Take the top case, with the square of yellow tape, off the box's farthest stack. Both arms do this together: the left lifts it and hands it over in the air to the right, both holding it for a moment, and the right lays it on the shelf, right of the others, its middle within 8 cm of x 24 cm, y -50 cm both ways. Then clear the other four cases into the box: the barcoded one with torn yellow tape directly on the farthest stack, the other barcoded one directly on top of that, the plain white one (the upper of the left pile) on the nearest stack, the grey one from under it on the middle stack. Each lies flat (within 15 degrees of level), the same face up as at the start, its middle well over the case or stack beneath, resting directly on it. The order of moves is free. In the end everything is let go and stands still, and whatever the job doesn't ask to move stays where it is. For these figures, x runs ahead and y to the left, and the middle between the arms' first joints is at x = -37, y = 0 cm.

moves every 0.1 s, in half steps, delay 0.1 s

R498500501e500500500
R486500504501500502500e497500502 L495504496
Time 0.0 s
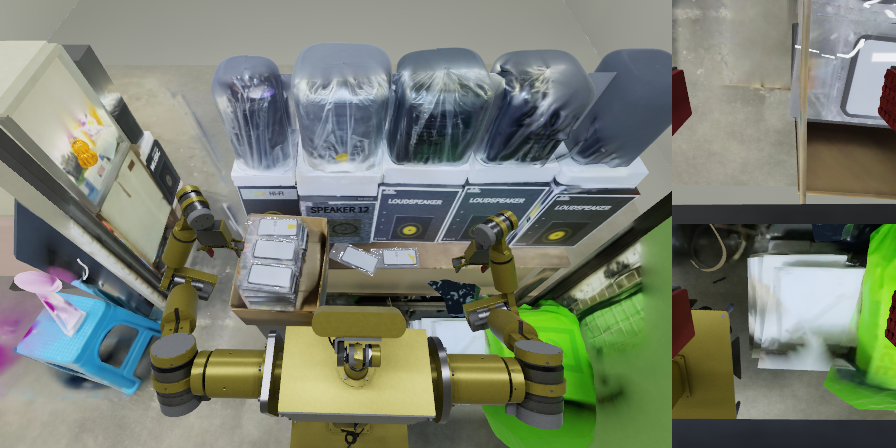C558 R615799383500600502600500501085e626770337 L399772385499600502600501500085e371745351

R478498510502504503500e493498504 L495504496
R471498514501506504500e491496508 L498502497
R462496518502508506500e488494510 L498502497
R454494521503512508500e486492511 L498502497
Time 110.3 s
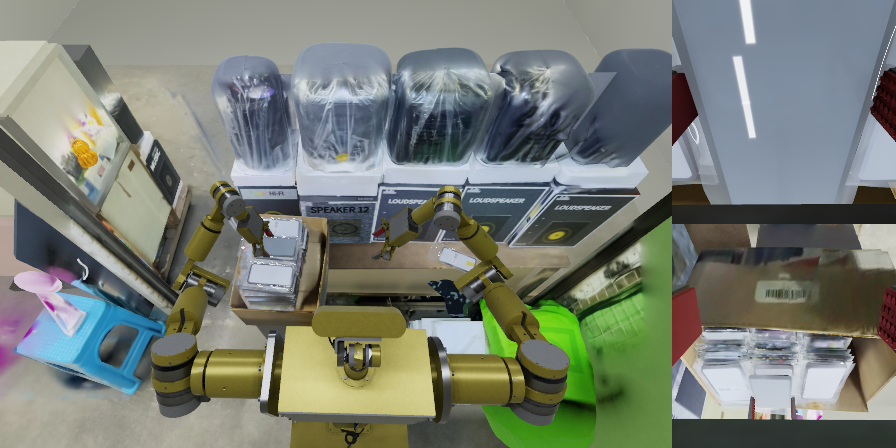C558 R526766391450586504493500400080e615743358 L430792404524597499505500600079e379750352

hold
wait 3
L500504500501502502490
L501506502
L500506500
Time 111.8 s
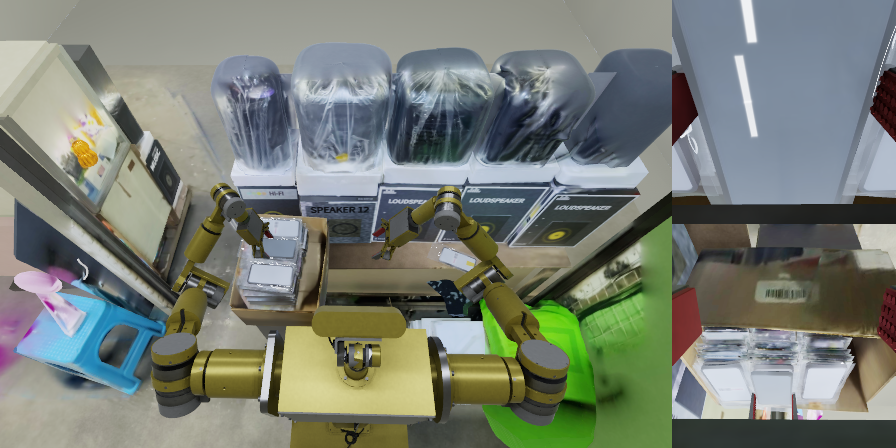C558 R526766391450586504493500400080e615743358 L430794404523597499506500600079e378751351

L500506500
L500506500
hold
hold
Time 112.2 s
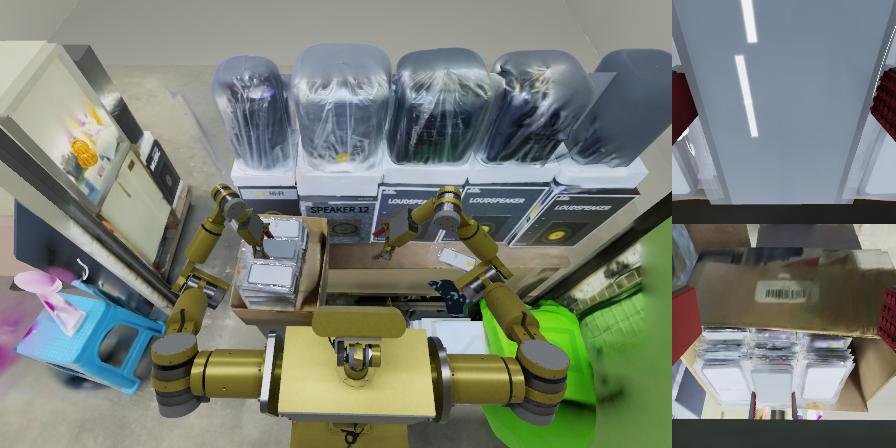C558 R526766391450586504493500400080e615743358 L430795404523597499506499600079e378751351

hold
hold
L500500500501500502514
L500500500503500501505
L500500500502500499505
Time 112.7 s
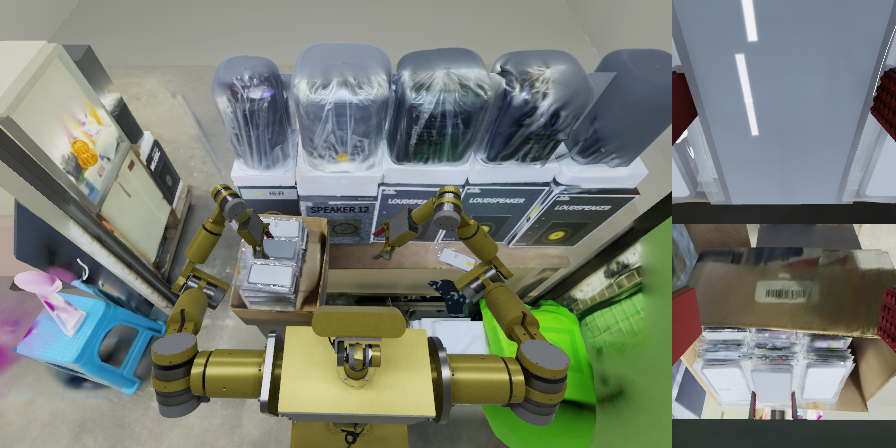C558 R526766391450586504493500400080e615743358 L430796404523597499506499600079e378752351

hold
hold
hold
L500488500
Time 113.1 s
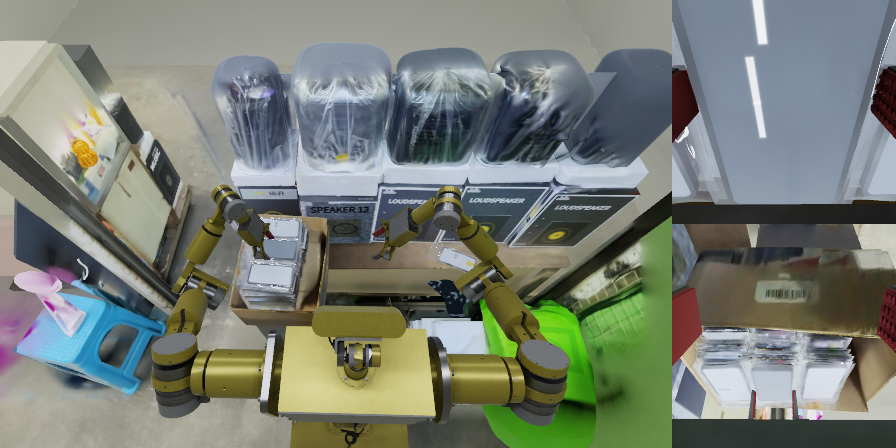C558 R526766391450586504493500400080e615743358 L430796404523597500506499600081e378752351

L500476500
L490450499
L479428501
L467418505
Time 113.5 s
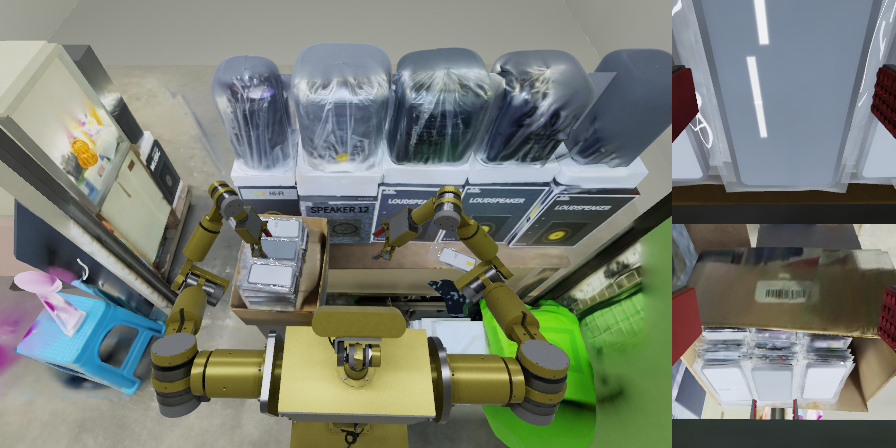C558 R526766391450586504493500400080e615743358 L429789403523597499507499600081e378748352

L457416504
L473450503
L492484503
hold
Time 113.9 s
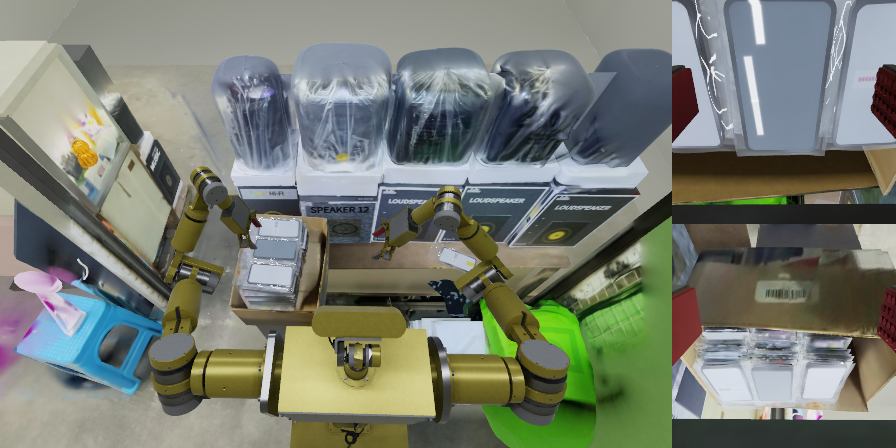C558 R526766391450586504493500400080e615743358 L422775404523597501506498600081e376740355

hold
hold
hold
hold
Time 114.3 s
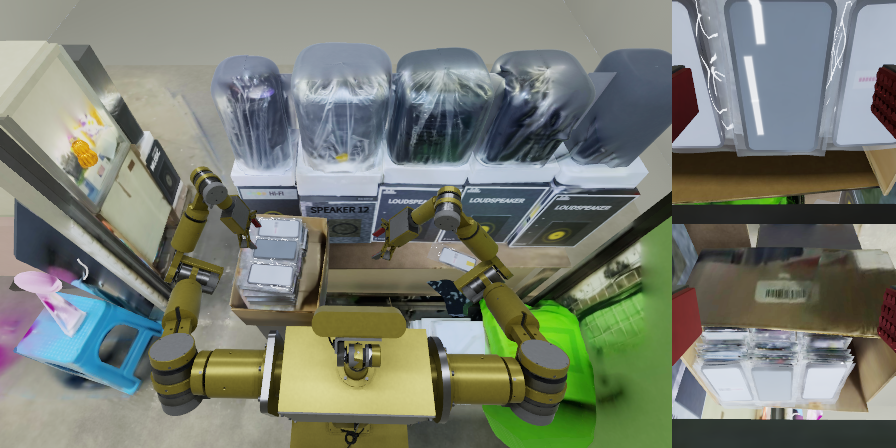C558 R526766391450586504493500400080e615743358 L422775404523597501506498600081e376740355

hold
hold
hold
hold
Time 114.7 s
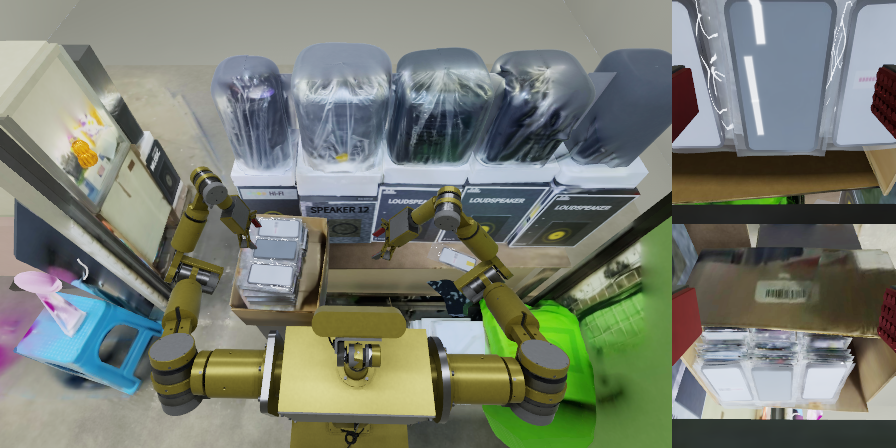C558 R526766391450586504493500400080e615743358 L422775404523597501506498600081e376740355

hold
hold
hold
hold
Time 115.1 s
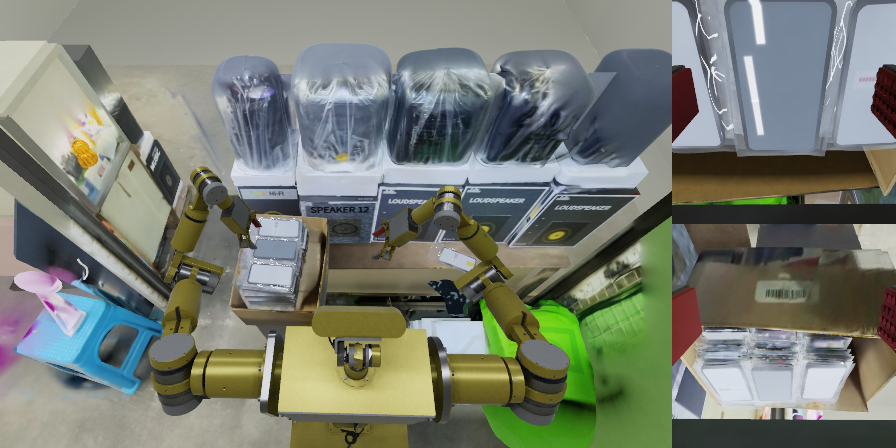C558 R526766391450586504493500400080e615743358 L422775404523597501506498600081e376740355

done
